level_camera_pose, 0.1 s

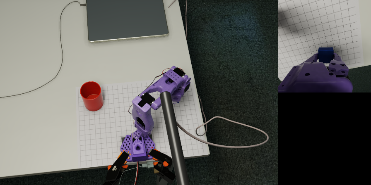R 118 1031 490, 1 100 -4, 15 4 99, 32. Camera 1086, 0 90 44, 100 0 0
R530758372501600496515504599032

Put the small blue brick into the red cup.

R523753376502600497516503599000
